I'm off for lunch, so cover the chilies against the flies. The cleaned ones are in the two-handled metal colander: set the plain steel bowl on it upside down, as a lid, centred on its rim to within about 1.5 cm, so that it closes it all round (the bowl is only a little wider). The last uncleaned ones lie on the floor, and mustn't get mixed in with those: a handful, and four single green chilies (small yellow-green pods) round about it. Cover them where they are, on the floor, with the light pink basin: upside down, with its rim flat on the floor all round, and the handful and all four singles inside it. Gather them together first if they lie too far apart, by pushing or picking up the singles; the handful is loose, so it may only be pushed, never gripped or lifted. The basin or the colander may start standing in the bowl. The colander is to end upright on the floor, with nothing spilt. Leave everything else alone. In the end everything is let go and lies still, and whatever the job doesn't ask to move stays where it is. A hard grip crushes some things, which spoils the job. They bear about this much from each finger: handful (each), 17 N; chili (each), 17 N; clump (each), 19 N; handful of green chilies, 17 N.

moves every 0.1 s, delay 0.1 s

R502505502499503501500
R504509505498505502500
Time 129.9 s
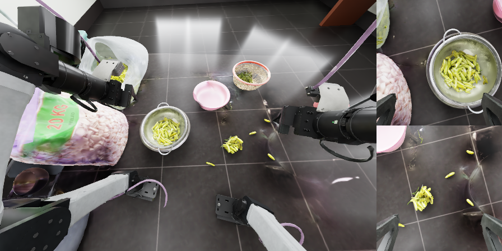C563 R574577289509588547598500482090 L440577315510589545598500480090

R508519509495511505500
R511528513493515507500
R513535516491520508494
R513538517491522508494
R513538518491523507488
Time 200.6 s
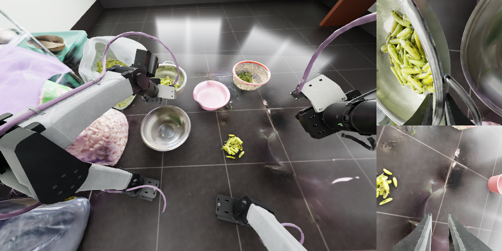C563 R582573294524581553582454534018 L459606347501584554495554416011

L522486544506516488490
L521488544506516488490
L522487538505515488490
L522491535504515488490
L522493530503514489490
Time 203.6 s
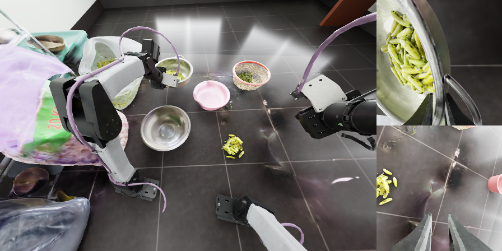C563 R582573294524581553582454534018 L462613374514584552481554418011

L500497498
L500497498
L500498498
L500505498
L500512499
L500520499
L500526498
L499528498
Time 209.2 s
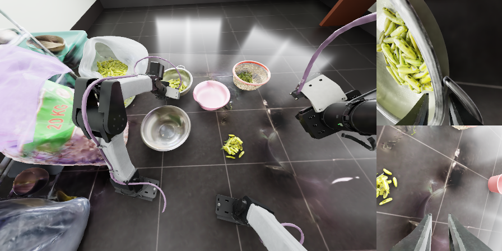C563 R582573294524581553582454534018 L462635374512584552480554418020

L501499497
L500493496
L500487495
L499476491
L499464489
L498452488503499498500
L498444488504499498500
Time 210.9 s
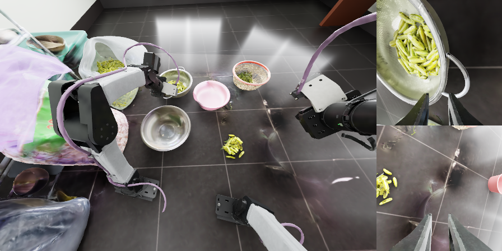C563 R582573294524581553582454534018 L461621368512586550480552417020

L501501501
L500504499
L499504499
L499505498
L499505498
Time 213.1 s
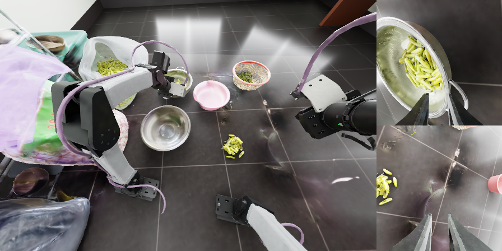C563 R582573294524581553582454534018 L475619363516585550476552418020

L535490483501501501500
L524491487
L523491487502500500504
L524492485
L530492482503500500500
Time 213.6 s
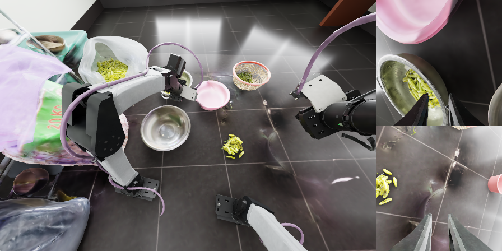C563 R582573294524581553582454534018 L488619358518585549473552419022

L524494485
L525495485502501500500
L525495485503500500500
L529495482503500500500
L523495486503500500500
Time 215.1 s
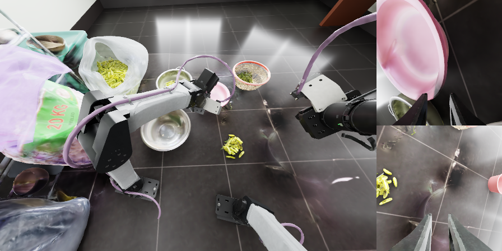C563 R582573294524581553582454534018 L515619341524583550468556424023

L507515501
L507516500
L505516501
L502513502
L501511503
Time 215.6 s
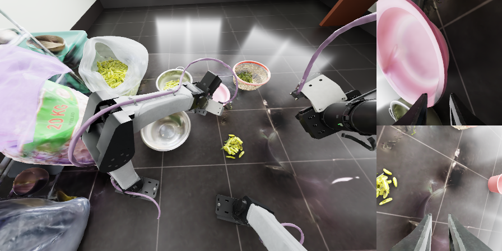C563 R582573294524581553582454534018 L518620340525582551468557424023

L500510503
L500510503
L500510503
L500509502
L500504501
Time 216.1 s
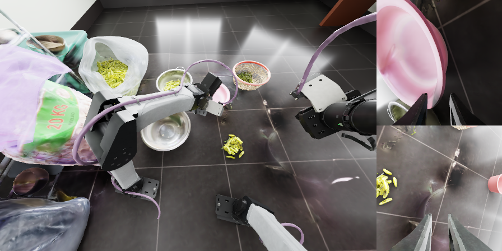C563 R582573294524581553582454534018 L518622341524583551467556424023

hold
L501498500
hold
L503506504
L505514508500501500500
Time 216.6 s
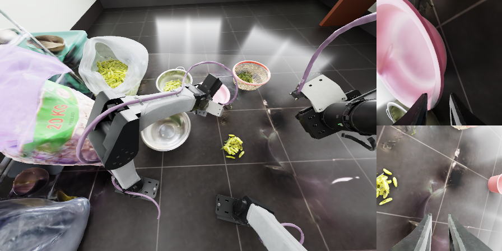C563 R582573294524581553582454534018 L518623341523583551467556424023

L507520512
L507522514
L508517515
L509511518502502498500
L506505514502501498500
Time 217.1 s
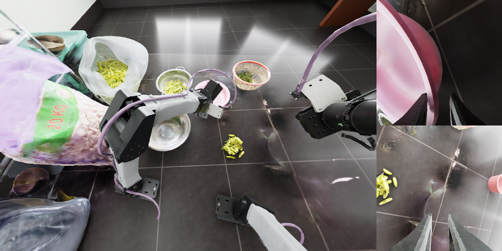C563 R582573294524581553582454534018 L520632343522584550466555423023

L502503510
L501498507
L500497505
L500497505501501499495
L500497505500501500495
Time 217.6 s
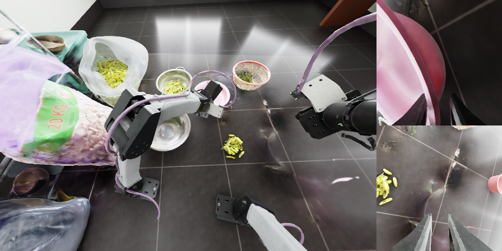C563 R582573294524581553582454534018 L521634345522583551467556424022

L500497504500501500490
L500498503500501500491
L499500500499501500492
L499501498499501500495
L499502498499501500495
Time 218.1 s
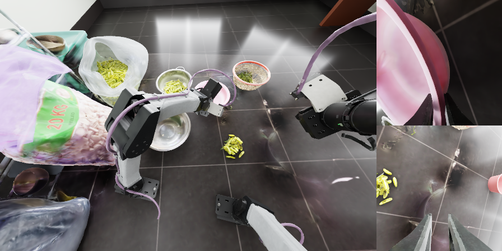C563 R582573294524581553582454534018 L521633347523582552467557425010

L500502498499500500495
L500502498499500500495
L500494498499500500505
L500486498
L500469498
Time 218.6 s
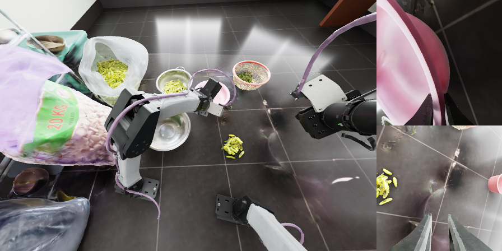C563 R582573294524581553582454534018 L521632347524582551467557425010

L500455498
L500442499
L500431501503500499500
L499430501504499498500
L498432501505499497500
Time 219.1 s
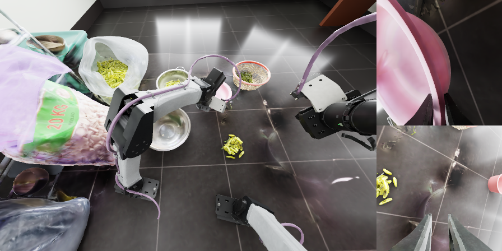C563 R582573294524581553582454534018 L522622347522585547464552422010

L496449499505499498500
L496463498504499498500
L497472499504499498500
L498473501505499497500
L501471503506499496500
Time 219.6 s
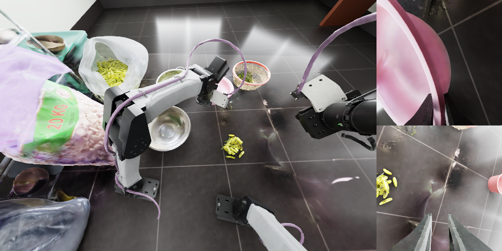C563 R582573294524581553582454534018 L521614346520587546464550421010

L502470505507499495500
L502471505507499495500
L502476504506499496500
L502485504504499497500
L502496504
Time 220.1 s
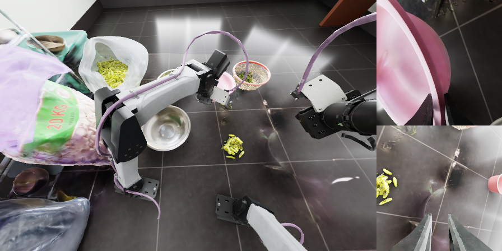C563 R582573294524581553582454534018 L521607346524584549466555424010

L501504502
L500506501
L501506501
L501506500
L500507500
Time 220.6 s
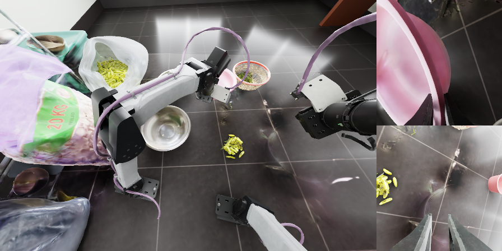C563 R582573294524581553582454534018 L522605347524582551467557425010

L500507499
L500507499
L500507499
L500507499
L500507499
L499507499
L499507499
L499506499
L500505499
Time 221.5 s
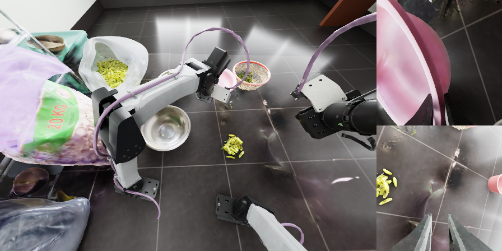C563 R582573294524581553582454534018 L522606347524582551467557425010

L500503500
hold
hold
hold
hold
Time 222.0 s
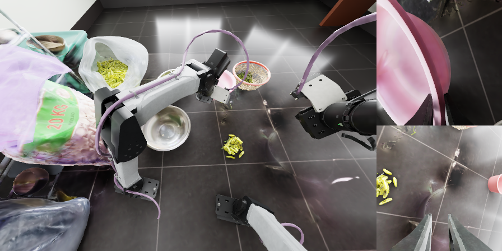C563 R582573294524581553582454534018 L522607347524583551467556424010

L502499498499499497500
L505499497498498494500
L509499494496495488500
L514496492495492482500
L518491490494490477500
L520482490494489473500
L522472490495488470500
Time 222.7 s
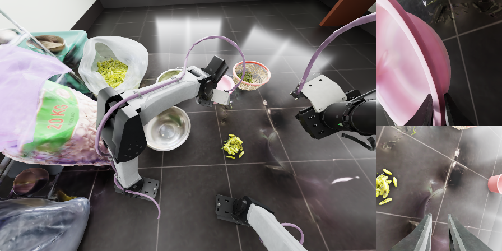C563 R582573294524581553582454534018 L523614345528584546480552417010

L524464489495488468500
L526459489495488467500
L527459489495489467500
L526460488494489468500
L525461487493490468500
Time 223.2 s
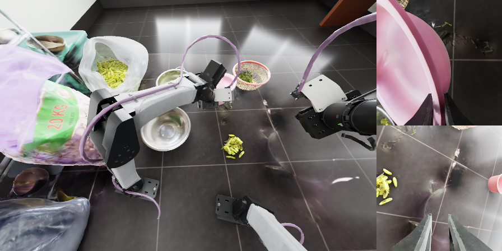C563 R582573294524581553582454534018 L529612341544578544510545411010

L525460487492490468500
L525458487492490468500
L526456487492491468500
L526455487492491468500
L525454486491492468500
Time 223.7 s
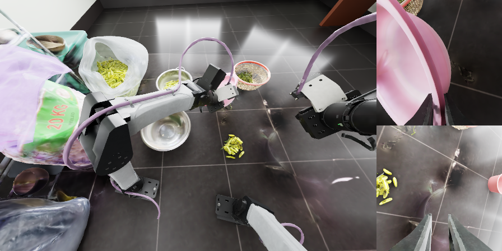C563 R582573294524581553582454534018 L537609335559569542537523410010

L524453486491492468500
L523452485490492468500
L523451485490493468500
L522451484489493468500
L521450484489494468500
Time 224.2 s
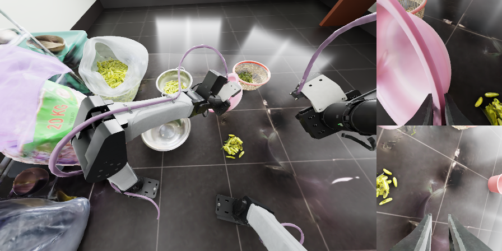C563 R582573294524581553582454534018 L543605330571557540552495415010

L521450483489494468500
L520450482489495468500
L519450481488495468500
L518449481488496469500
L517449481487496469500
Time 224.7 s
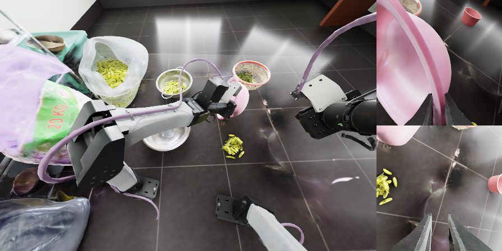C563 R582573294524581553582454534018 L549603325580546539556466424010

L516449480487497469500
L515451479486498469500
L514452478486498470500
L513453477485499470500
L511455476485499471500
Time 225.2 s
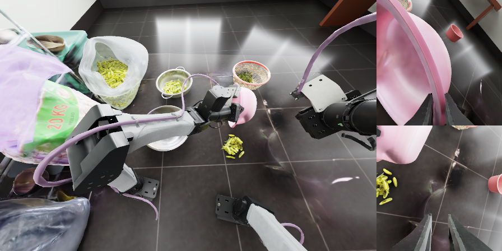C563 R582573294524581553582454534018 L555600318587533536549436440010

L509457476484499471500
L508459476483500472500
L507461476483500473500
L506464475482500473500
L505471474481500475500
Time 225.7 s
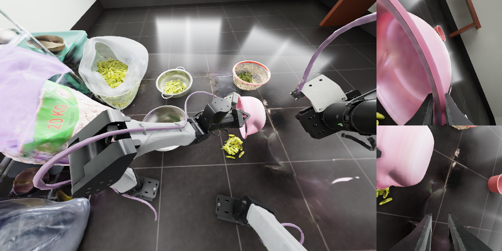C563 R582573294524581553582454534018 L558599308592521532533414462010

L504477474480501476500
L503483476481501479500
L502488480483501481500
L502493484486501484500
L501493489491500488500
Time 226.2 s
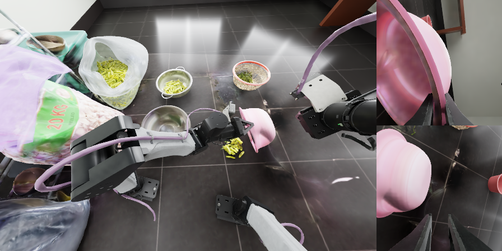C563 R582573294524581553582454534018 L560600298595512527516402488010

L501492493495500490500
L500489495497500491500
L500490496499500491500
L500494495499501493500
L501495494500501493500
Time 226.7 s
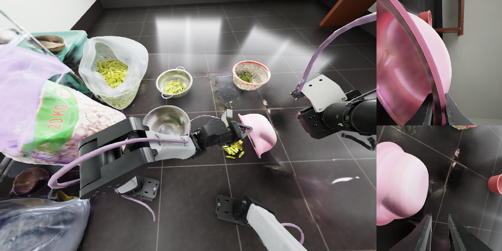C563 R582573294524581553582454534018 L560604295596510526511401499010

L501494494500501494500
L501493494500501494500
L501491495501501494500
L501489497502501494500
L500488498503501494500
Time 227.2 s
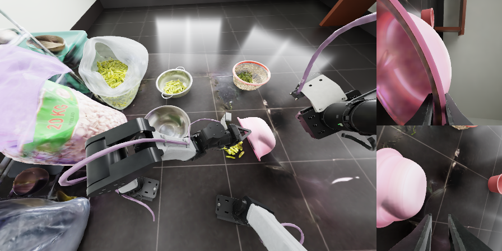C563 R582573294524581553582454534018 L560606294596510526510401502010

L500488498503500494500
L500488498503500495500
L501488498503501495500
L501488499503501496500
L501491499502501497500
